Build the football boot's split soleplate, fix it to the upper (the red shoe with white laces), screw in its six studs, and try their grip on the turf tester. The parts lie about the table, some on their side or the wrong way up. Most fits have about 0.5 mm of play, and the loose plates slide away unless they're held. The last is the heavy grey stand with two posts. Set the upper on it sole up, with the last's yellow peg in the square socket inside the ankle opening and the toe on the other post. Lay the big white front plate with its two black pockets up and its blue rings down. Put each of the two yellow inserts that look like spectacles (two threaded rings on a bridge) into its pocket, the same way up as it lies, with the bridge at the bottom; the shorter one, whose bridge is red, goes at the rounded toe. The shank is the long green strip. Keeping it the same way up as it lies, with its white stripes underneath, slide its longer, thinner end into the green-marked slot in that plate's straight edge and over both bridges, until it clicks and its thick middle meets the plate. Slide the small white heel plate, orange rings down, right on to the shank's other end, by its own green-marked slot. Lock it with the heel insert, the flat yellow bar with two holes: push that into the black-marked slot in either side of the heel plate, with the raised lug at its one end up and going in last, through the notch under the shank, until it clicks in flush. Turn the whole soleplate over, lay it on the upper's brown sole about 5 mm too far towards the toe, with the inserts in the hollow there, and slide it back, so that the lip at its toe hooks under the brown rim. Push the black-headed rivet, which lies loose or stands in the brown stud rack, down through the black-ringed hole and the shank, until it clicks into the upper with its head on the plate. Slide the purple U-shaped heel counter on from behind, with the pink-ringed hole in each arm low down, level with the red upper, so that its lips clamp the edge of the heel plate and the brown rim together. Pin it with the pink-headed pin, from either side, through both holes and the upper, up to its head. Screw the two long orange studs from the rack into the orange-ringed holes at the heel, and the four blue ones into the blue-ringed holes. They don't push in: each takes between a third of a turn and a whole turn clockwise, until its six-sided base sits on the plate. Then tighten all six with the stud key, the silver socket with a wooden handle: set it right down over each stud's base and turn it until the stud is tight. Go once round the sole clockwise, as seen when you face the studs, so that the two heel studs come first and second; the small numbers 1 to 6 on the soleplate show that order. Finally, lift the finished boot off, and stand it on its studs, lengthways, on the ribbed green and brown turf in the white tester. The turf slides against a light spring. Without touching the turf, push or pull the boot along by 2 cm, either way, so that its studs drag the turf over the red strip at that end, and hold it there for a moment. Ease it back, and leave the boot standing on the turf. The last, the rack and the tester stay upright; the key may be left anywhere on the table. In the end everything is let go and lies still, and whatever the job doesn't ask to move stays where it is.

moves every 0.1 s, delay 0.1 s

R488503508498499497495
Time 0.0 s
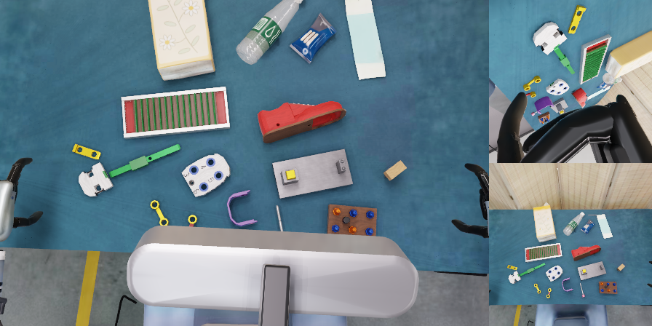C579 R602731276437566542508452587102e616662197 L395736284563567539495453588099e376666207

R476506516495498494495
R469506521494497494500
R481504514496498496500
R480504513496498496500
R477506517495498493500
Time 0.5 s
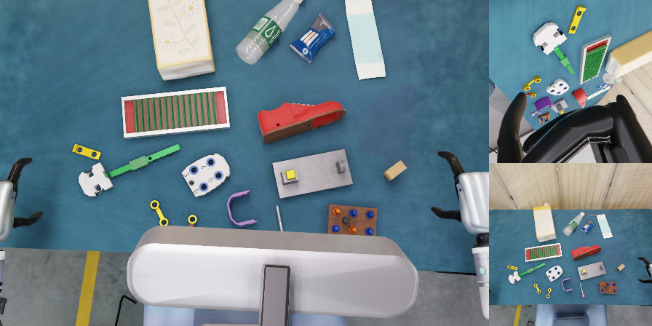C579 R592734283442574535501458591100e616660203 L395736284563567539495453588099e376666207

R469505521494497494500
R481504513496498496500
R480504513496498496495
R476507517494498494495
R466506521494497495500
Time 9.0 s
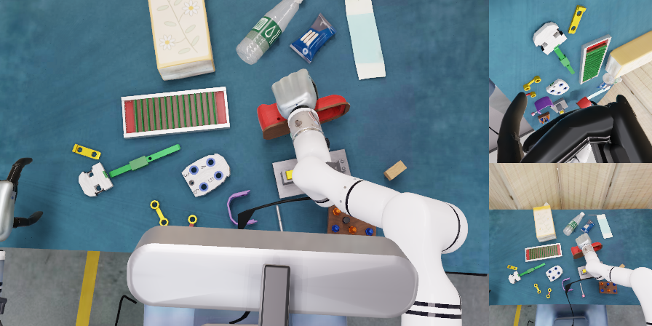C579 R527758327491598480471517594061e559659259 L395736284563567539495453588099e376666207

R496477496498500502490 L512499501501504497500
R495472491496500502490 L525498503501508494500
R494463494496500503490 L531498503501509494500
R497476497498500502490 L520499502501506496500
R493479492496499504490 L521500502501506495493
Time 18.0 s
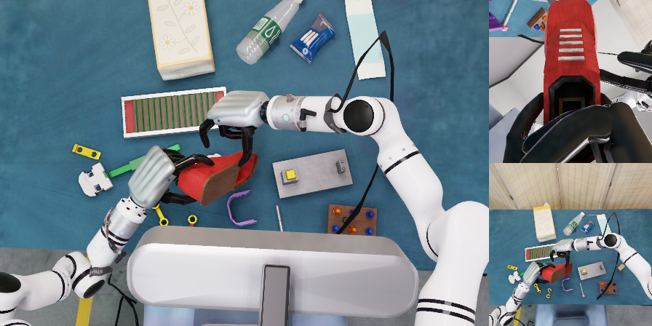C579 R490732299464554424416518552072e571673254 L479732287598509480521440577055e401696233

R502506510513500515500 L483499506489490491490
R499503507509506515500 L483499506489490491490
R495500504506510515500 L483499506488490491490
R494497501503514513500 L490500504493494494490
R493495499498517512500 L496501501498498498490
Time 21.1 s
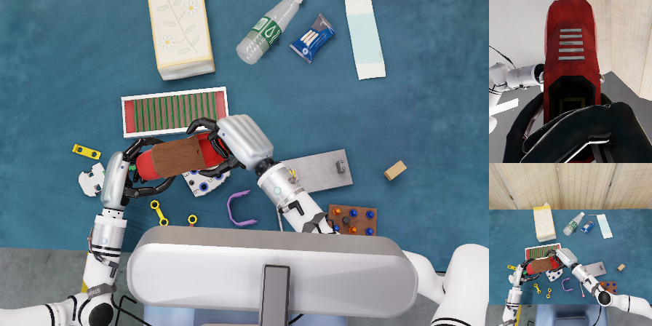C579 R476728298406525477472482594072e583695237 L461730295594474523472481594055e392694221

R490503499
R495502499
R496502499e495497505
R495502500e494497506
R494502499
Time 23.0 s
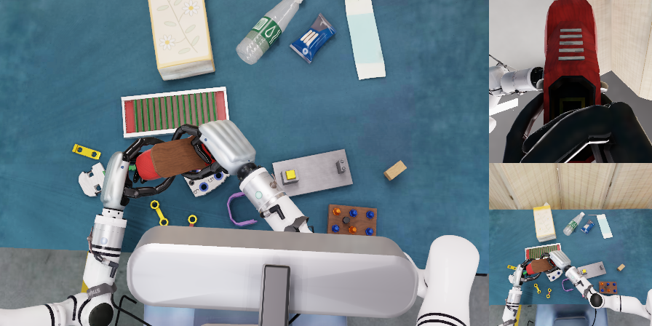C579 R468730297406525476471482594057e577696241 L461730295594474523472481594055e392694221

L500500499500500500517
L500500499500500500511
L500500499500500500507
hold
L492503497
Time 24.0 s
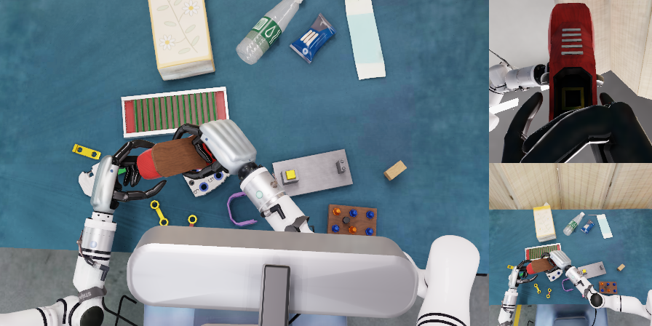C579 R469730297406525477472482594057e577696241 L456731294594473523472481594064e391693220

L491503498
L492502498
L492503498
L492503498
L493502498
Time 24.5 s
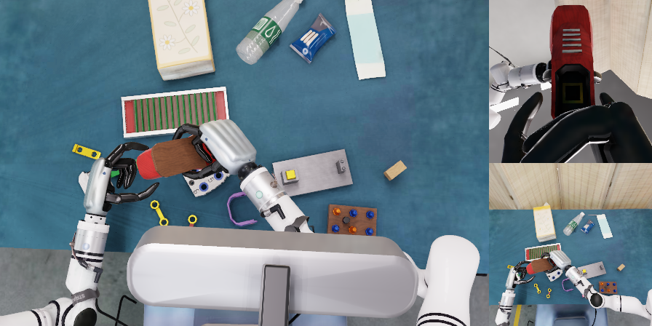C579 R469730297406525477472482594057e577696241 L452733293594473523472481594064e390692219

L496501499
L498501500
hold
hold
hold
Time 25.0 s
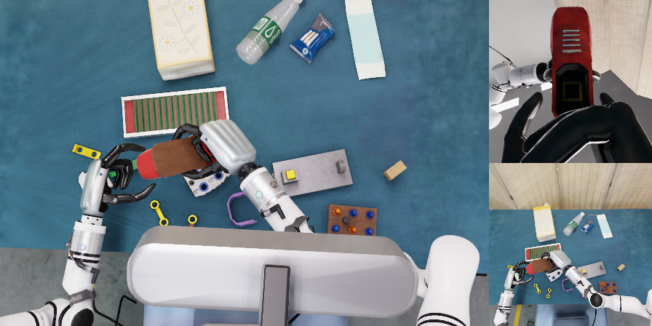C579 R469730297406525477472482594057e578696240 L451733292594474523472481594064e389691218

hold
R505491499496496505490 L486501497500499508500
R510482499492491511490 L472501494500498516500
R517480502492489512490 L464501494501497518500
R517483501492488511490 L465501494501497518500
R518482499491487511490 L466501493500497519500
R520481498490487511490 L466500493500497518500
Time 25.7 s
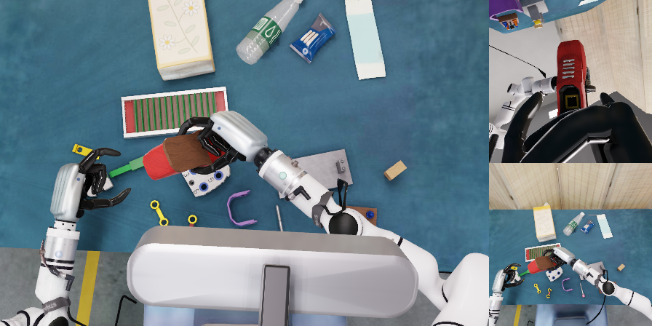C579 R474721297409503459459487590057e585698234 L437734290596501526475471592064e383683215

R527483497492490507490 L470500495501497515500
R532484496494492503490 L475501496501498513500
R536486498496493499490 L479501496500498511500
R526490501497495499490 L485500497500498508500
R525494499500497496490e512491498 L485500497500498508500
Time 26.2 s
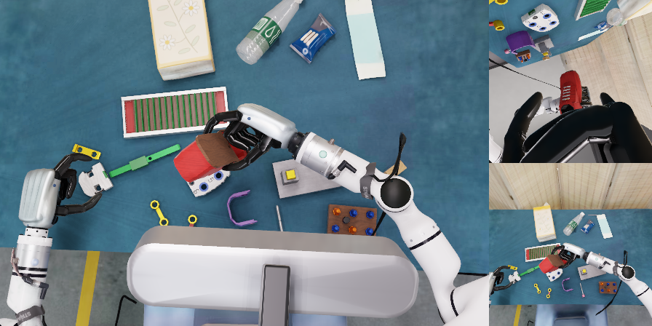C579 R488713296417492446446493584057e588700229 L424735288592524530479464591065e379675212

R531497497502498491490e518487495 L481501496500498510500
R539499501504500489490 L477501496500498511500
R526501501502500493490 L485500498500499507500
R524503499503501491490 L482500497501499510500
R530506498505502486490 L476501495501498514500
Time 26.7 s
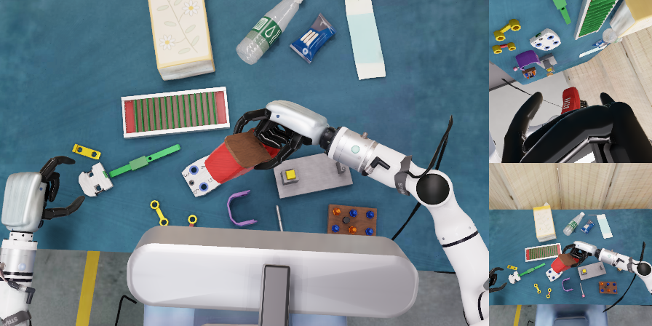C579 R501712294418505443443498582057e596693227 L415735287587538533483460590065e378671211

R529506502504503488490 L478501496500498511500
R527511502505503487490 L476501496500498512500
R528516499506504484490 L469502494501497517500
R530520501507507482490 L465502493501496519500
R528522502508507482490 L466501493500497518500
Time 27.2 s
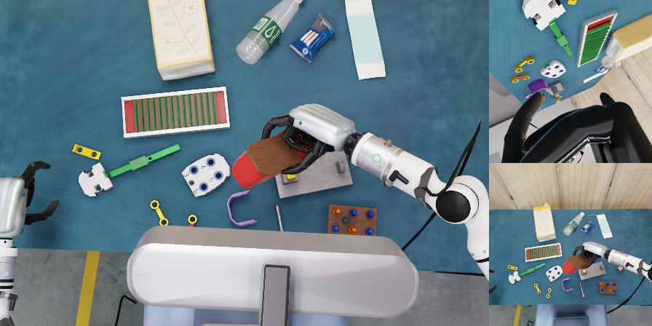C579 R514717294419530450448504586057e605682223 L402736285572558537491455589065e377667208

R523525502509507481490e512465497 L479500496500498511500
R518526501508507482490e504497493 L492500499500499503500
R513519501509503486490
R514521504509506485490
R515526504509508484490
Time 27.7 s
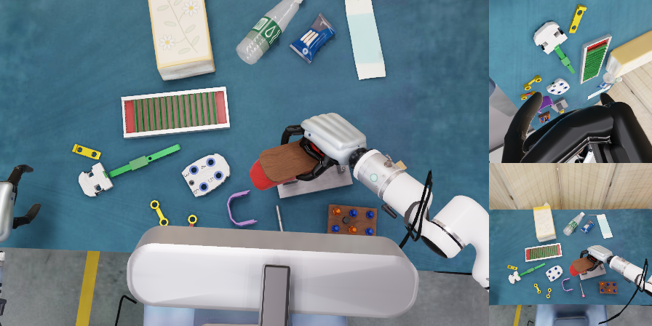C579 R522726293424552461458507590057e609675220 L395736283564567539495453588065e376666207

R515529502509509483490
R515529502508510483490
R513527501507509484490e480533494
R510524500506507487490e482525495
R508519500505505489490
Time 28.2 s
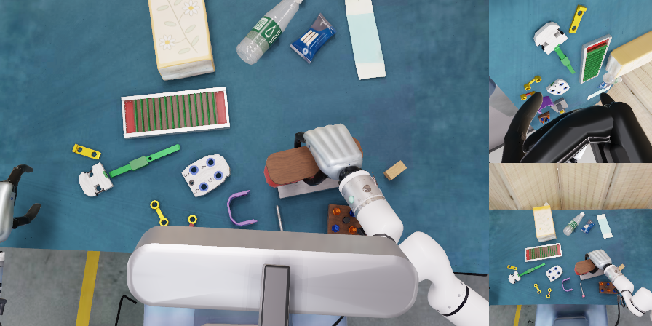C579 R529740294441578482475503597057e600697215 L395736283564567539495454588065e376666207

R505516499503504493490
R503513499501503496490
R503512499501502497490
R503510499
R502510499500501498490
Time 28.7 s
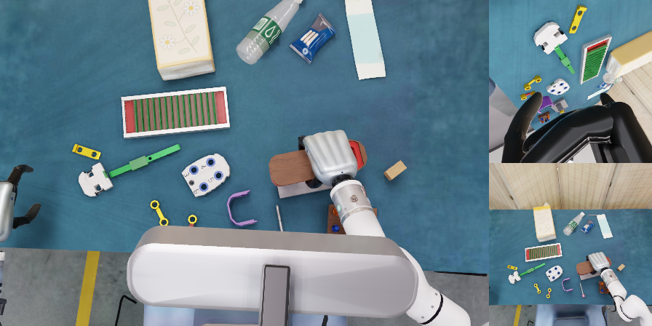C579 R530747294448585489480501598057e594704212 L395736283564567539495454588065e376666207

R502509500
R502509499501501498490
R502508499
R500505499e501499502
R501502499e502496505
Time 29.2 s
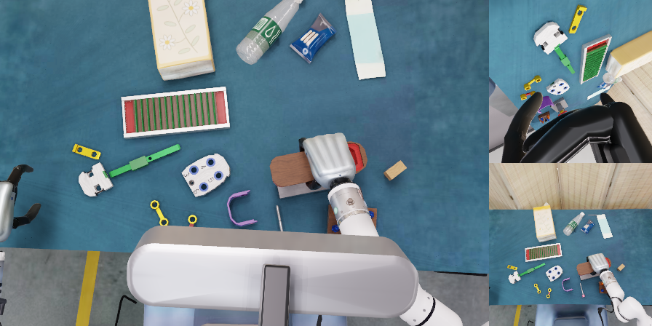C579 R531750294450586491482500598057e592706210 L395736283564567539495454588065e376666207

R502501500
R502501499
R501501499
R501502499
R501501500
hold
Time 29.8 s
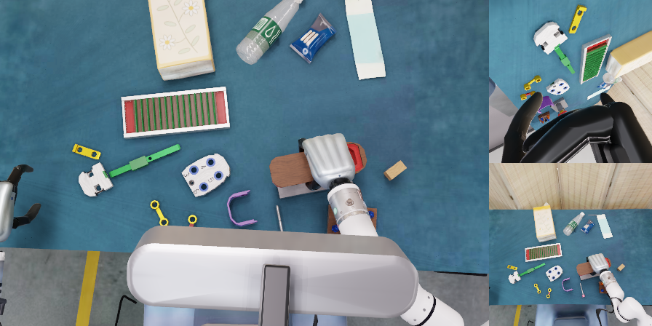C579 R531751294450586490481500598057e593705211 L395736283564567539495454588065e376666207

hold
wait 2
R501505500500501499490
R501510500
R500511499
R499505500e502497503
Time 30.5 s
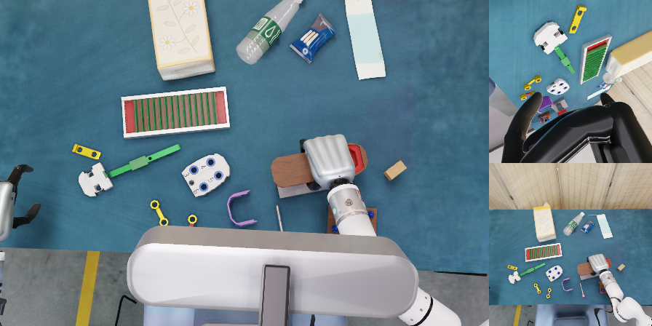C579 R532753294451587491483501598057e592706210 L395736283564567539495454588065e376666207

R499504500e503496505
R500506500500499499490
R501508500
R500507500
R499505500
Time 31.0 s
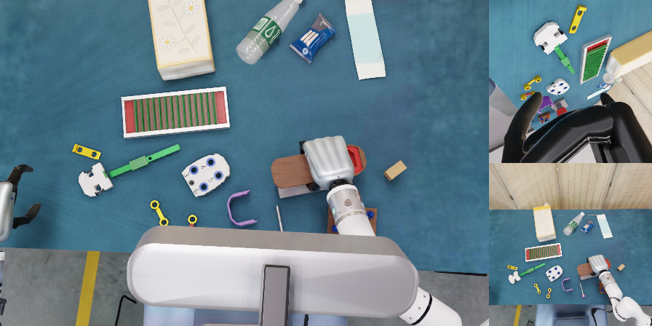C579 R532756294451587490483501598057e593705211 L395736283564567539495454588065e376666207

R498502499
R498500500
hold
hold
R498499500
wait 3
R499502499
R498504499
R500507499
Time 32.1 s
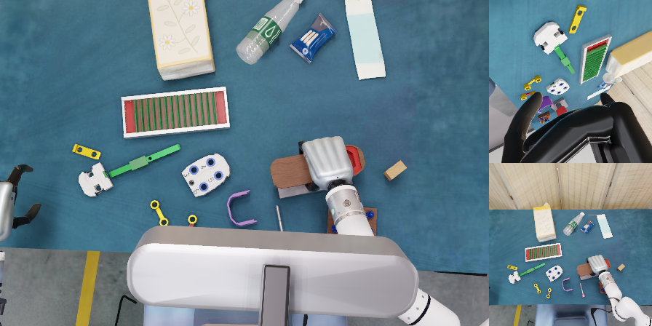C579 R532758294451586490482501598057e593706210 L395736283564567539495454588065e376666207

R501507500
R501507500e502497503
R500507499e502497504
R501505499
R503505498
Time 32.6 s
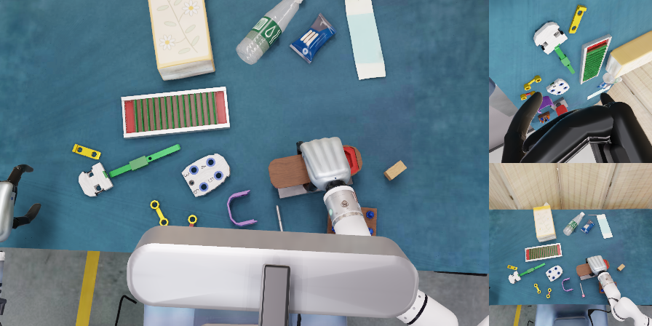C579 R531759295450586491482500598057e593706210 L395736283564567539495454588065e376666207

R504505498
R504505498
R504505498
R504505498
R503505498
R503505498
R503505498
R503505498
R503505498
R503505498
R503505498
R503500498
R503495498
R503491499
R501487501
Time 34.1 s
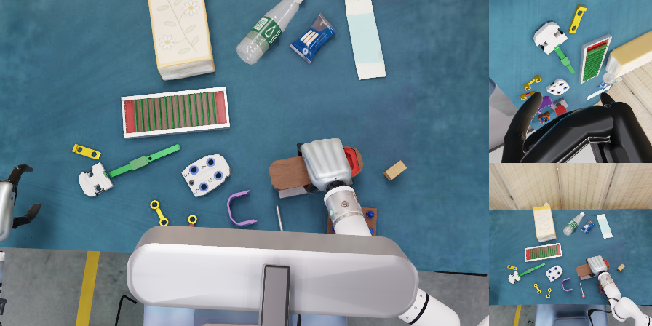C579 R531759294451586490482502598057e593705211 L395736283564567539495454588065e376666207

R500492502
R500499502e501498503
R500501502e501498502
R499498502
R498496502
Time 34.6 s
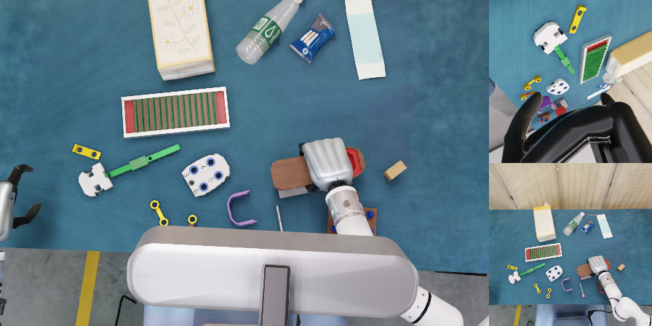C579 R532758294451586490483502598057e594704212 L395736283564567539495454588065e376666207

R499496502
R499497502
R499497502
R499497502
R499498501
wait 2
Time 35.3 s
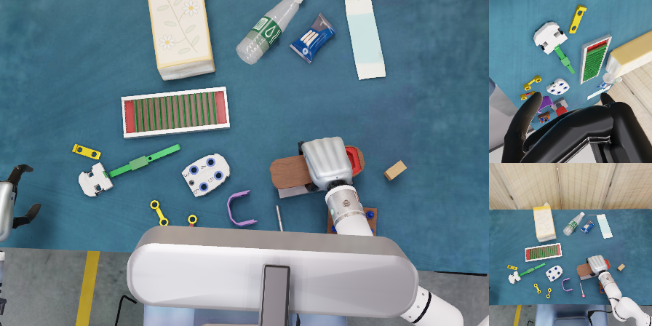C579 R532757294451587490482501598057e594704213 L395736283564567539495454588065e376666207

hold
R501502500
R501504500
R502507500
R500507499
R499507499
R499507499
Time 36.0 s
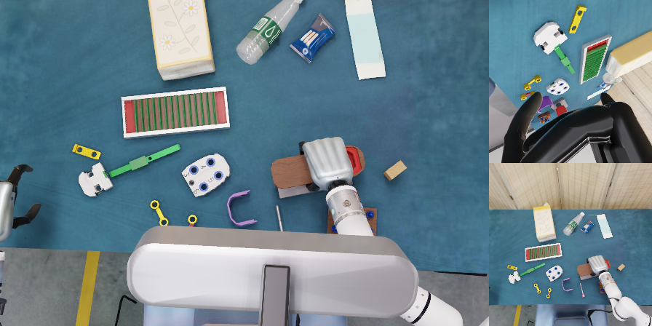C579 R532759294451587491482501598057e594704212 L395736283564567539495454588065e376666207

R499505499
R500503499
hold
hold
hold
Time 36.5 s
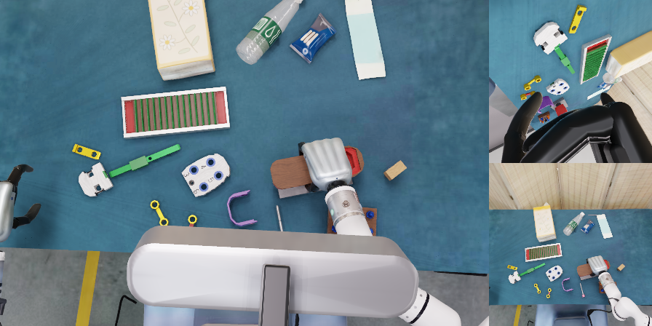C579 R532761294451587490482501598057e593705211 L395736283564567539495454588065e376666207

hold
R500504499
R500506499
R500505500
R500502500
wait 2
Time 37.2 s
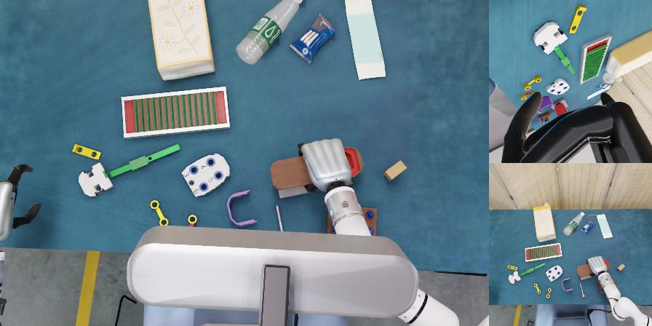C579 R532762294451587490482501598057e593706210 L395736283564567539495454588066e376666207

R500501499500500500514
hold
R500501499500500500520
R500501499500500500514
R500501500500500500509
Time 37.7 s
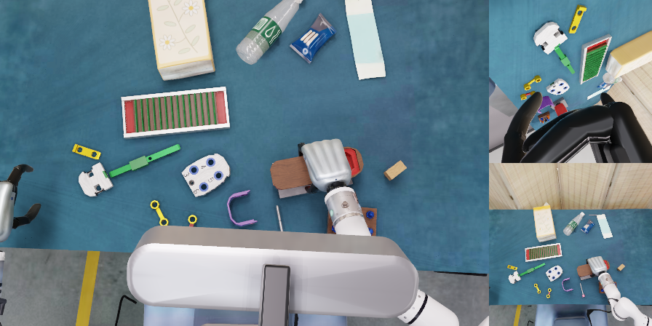C579 R532762294451587491482501598066e593705210 L395736283564567539495454588066e376666207

Re501498503
R503484501
R507468502
R491467503502498499508
R474475501503496499508
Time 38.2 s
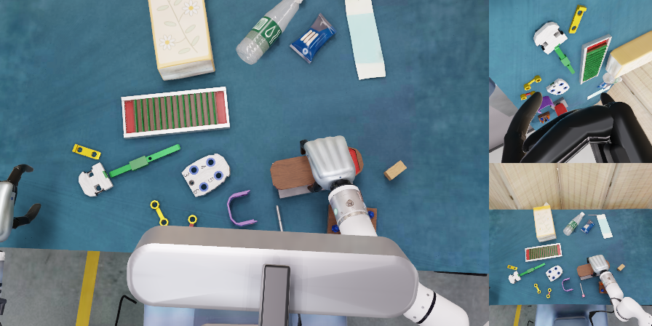C579 R532755294451587491482500598070e595702214 L395736283564567539495454588066e376666207

R462485500503494500514
R463492501503494500512e483502522
R464496501503494500508e482501522
R464500501503494499500
R463504501502494499500
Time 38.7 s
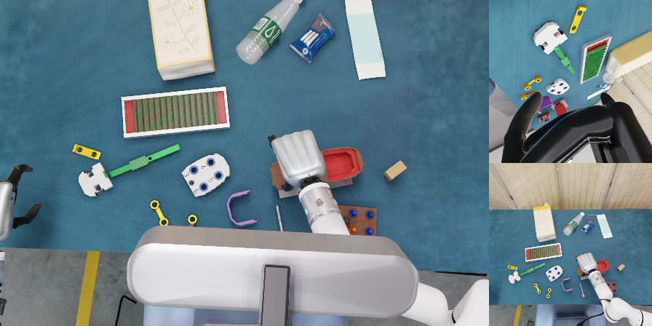C579 R515749295453588491472495596082e588703224 L395736283564567539495454588066e376666207

R463505500502494499500
R465510501501493498500e479496523
R466515501500493498500e479491525
R469516502500493497500
R469519502500493497500
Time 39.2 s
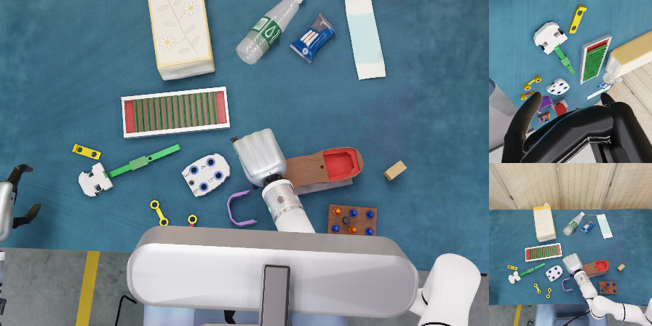C579 R498754297457589487462495592082e577703234 L395736283564567539495454588066e376666207

R469520501499493498500
R474519500499494498500e478490518
R480513500499496499500e483487519
R488511501500496497500
R491512502
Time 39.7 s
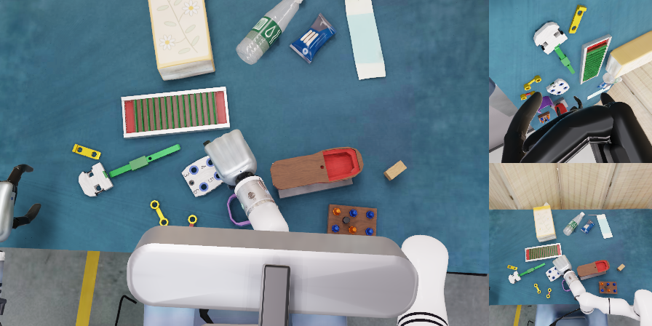C579 R486763298462591482453498588082e567700241 L395736283564567539495454588066e376666207

R491512499
R492509498499498500500e491493508
R494507499e492489511
R497505502
R497506502501499499500
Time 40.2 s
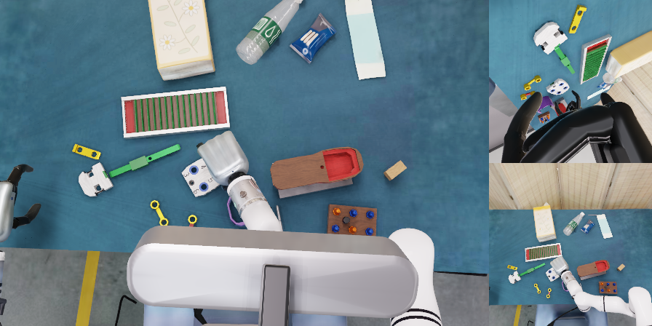C579 R483768298463591480452500587082e563699244 L395736283564567539495454588066e376666207

R495506500
R494506499500498500500e491493507
R496503499e493490509
hold
R501500502
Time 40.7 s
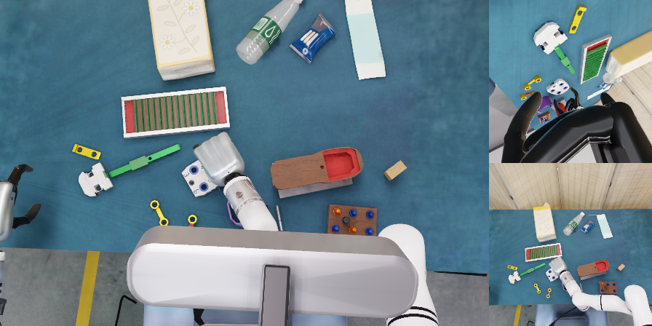C579 R481771298464591480450499586082e560697246 L395736283564567539495454588066e376666207

hold
hold
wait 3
R499505500499501499500
R499510500
R497511498
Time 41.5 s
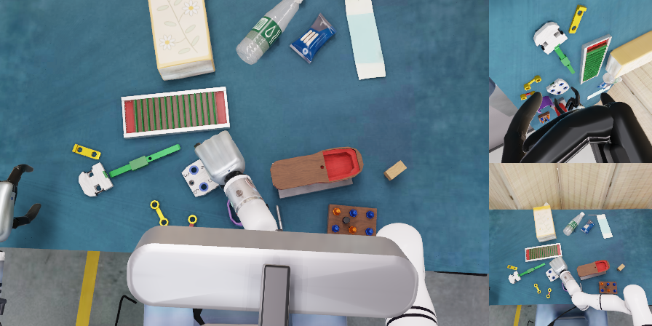C579 R481771299465591480450500587082e560697246 L395736283564567539495454588066e376666207

R496508498
R497508498e492495504
R498508497e492494505
R500506499
R500506501
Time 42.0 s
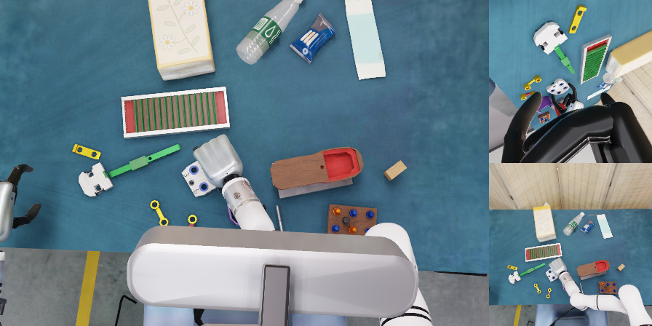C579 R480776298464591479451501587082e556696246 L395736283564567539495454588066e376666207

R498504499500500500485
R497502497500499500485
R497500498500499500474e494492506
R498500498500500500482e493491507
R500500499500500500484
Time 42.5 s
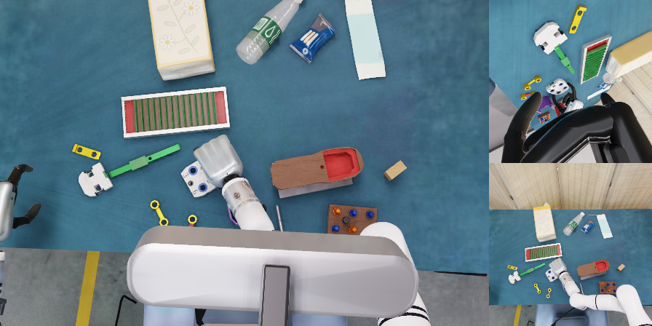C579 R480777298464591479451501587072e555696247 L395736283564567539495454588066e376666207

R500500500500500500484
R499500499500500500484
hold
hold
hold
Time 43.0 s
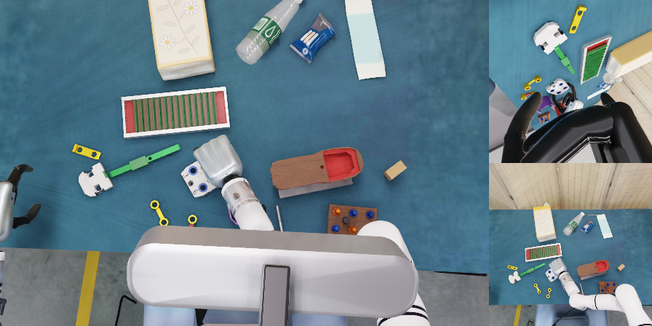C579 R480777298465591480451500587072e554695248 L395736283564567539495454588066e376666207

hold
hold
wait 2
R501485501500499500490 L507498500503504505500
R502470500500498501490 L514496500507508510500
R502471504 L514497500506508508500
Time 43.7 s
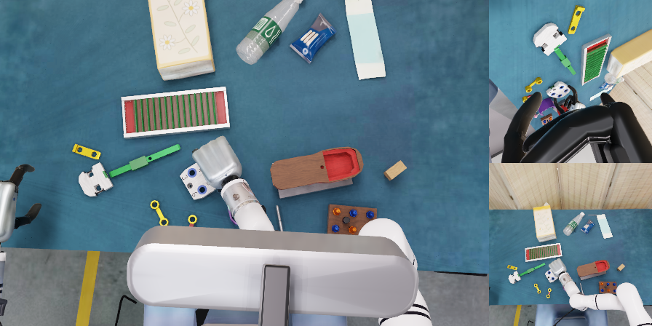C579 R480776297465591478450501586072e555694249 L396736284562568539498452588066e376666207

R507472502497494503490e522471513 L515497500506509508505
R510468497493487506490e537461513 L518496500508511511505
R511478502496491504490 L513498500506507507500
R506479502496491505490 L513498500506507507505
R498471497494485508490 L517496500508510511505
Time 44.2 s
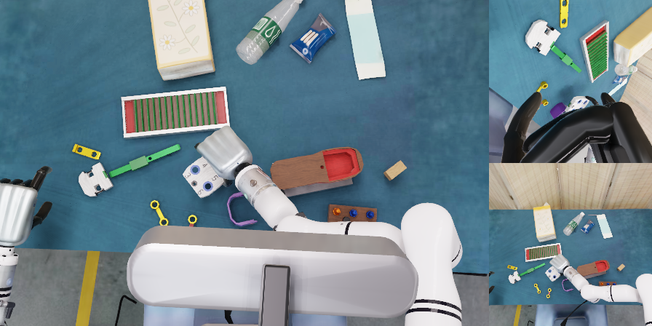C579 R483761296462586467438503578072e568679253 L404734283556573539521442579067e378671208

R495464506497485510490 L521495500508512512506
R489466507499486510490 L519496500508511511505
R489476503499490508490 L514497500506508508500
R487477505500491508490 L513498500505507507505
R482474506500489509490 L514497500506509509505
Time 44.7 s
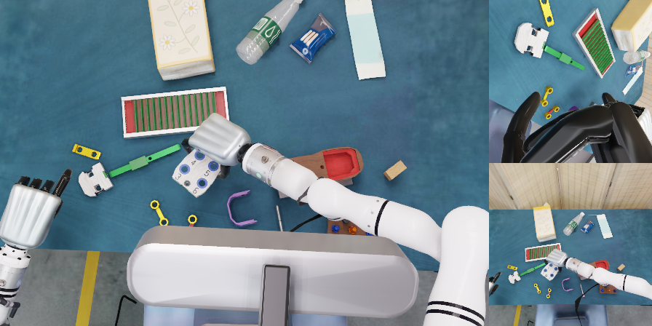C579 R478746297458578454422495563072e576675252 L412732283549578540544439566070e379674211

R482475505500490509490 L514497500506508508500
R481475504500490509490 L514496500506508508505
R480473504500488510490 L516496500506509509505
R480474504500489509490 L514497500506508508500
R488486499499494505490 L515496500507509510505
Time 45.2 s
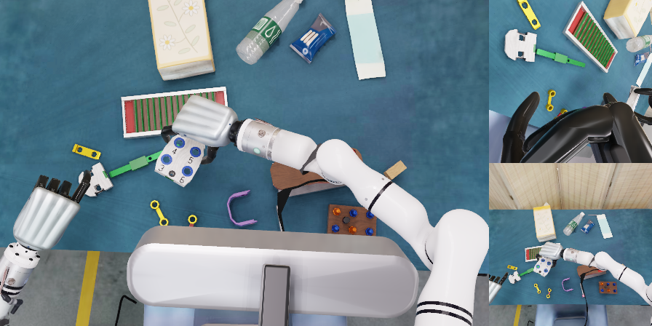C579 R470733301455572447414481547072e573681252 L419730283543580542562440551072e380674215

R495495497 L519496500508511512505
L521495500509513513505
L520495500509513514500
L520495500509513513505
L520495500508512513505
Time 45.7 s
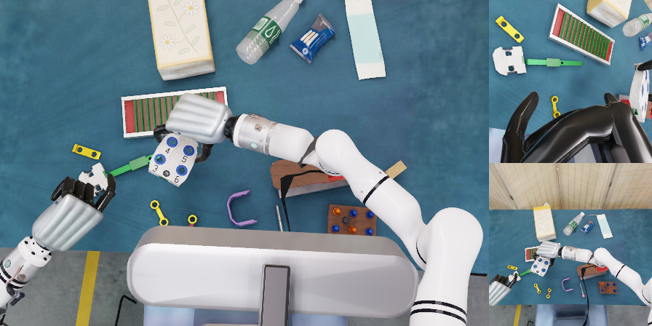C579 R468731301455571445413479544072e570681252 L429728283534581547582449527074e381672220

L519496500509512514505
L520495499509512513505
L520495499508512513505
L521495500508513513505
L520495500509513514505
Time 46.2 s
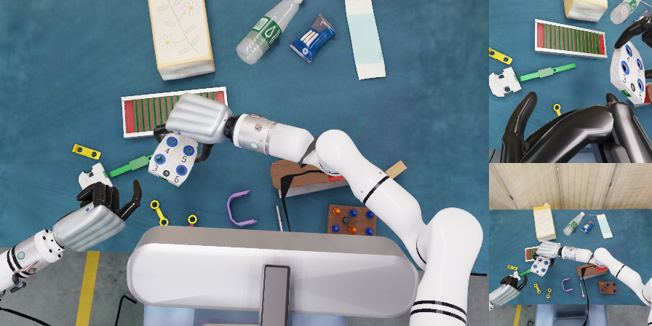C579 R468731301455570445413479544072e570681252 L439726283527579555595468501078e382666227

L520495500509512514500
L520495500509512513505
L520495500509512513500
L520495500509512514505
L520495500509512514500
